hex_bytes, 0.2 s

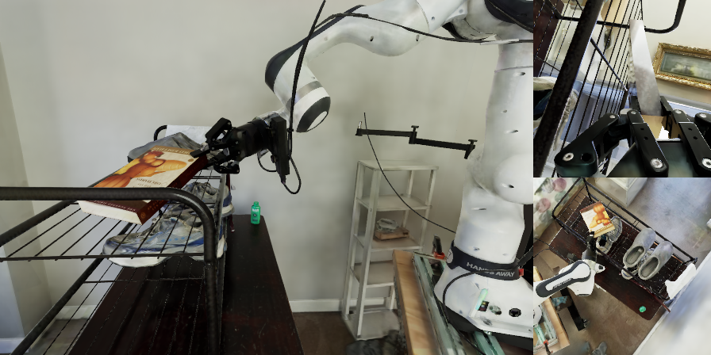R -137 120 536, -75 30 -59, -15 -95 -29, 26. Camera 510, 1 27 96, 100 -5 0

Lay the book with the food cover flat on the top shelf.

80C7B88148007F9808FFE
